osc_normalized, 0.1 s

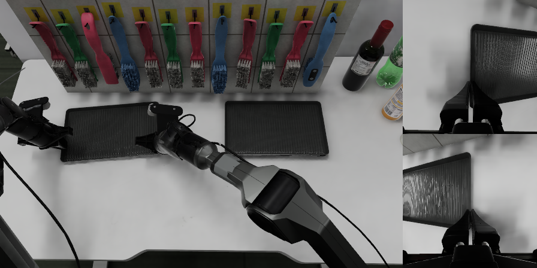R 397 151 16, 38 32 -87, 9 -95 -31, 3. L 390 418 17, 15 -19 -97, 11 -97 21, 4. Camera -6 -2 853, 46 4 -89, 3 -100 -3

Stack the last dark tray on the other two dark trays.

[0.000, -0.009, 0.044, 0.000, -0.002, 0.003, 1.00, 0.000, -0.010, 0.043, 0.000, 0.000, 0.000, 1.00]
